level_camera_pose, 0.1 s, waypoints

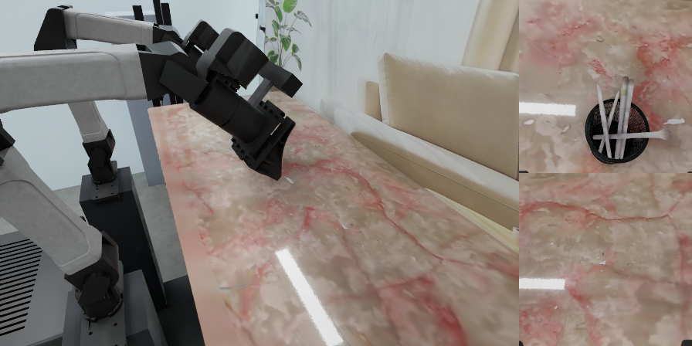R 22 302 452, 68 68 29, 39 0 -92, 31. L -83 338 828, 69 69 23, 39 -8 -92, 31. Camera 530, 0 56 83, 100 0 0
R505575363568568529539500408031 L479585457569569523539492408031

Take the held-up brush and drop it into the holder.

L479585457568569524539493408031
